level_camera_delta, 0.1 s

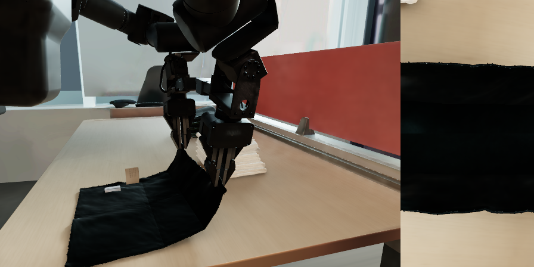R 33 191 480, -12 97 19, 94 5 33, 9. L -53 191 724, 6 97 -22, -94 -2 -34, 9. Camera 296, 0 22 98, 100 0 0

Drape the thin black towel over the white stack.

R487456507500501502491 L488458508498501505491
